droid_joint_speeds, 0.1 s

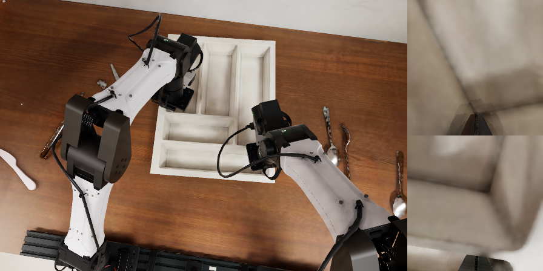R joints 22 105 63 -44 5 3, 309 -140 37, 9 -6 -99, 30 -95 8, 0. L joints -18 137 112 -72 -4 -3, 418 136 29, -11 9 -99, -25 -97 -5, 0. Camera 152 6 747, 26 4 -96, 15 -99 0

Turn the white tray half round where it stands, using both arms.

[-0.20, 0.18, 0.25, -0.02, -0.05, -0.04, 1.00, -0.07, -0.15, -0.25, 0.11, 0.07, 0.03, 1.00]
